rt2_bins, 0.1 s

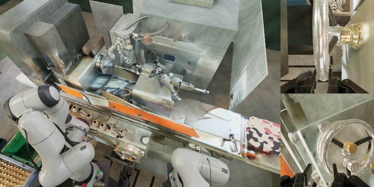R 69 54 -17, 95 -14 -29, -20 45 -87, 44. L 280 477 -54, 5 15 -99, 94 -35 -1, 23. Camera -146 -50 1169, 57 2 -82, 2 -100 -2

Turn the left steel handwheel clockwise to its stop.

0 128 128 128 128 128 128 127 128 127 128 129 128 128 217
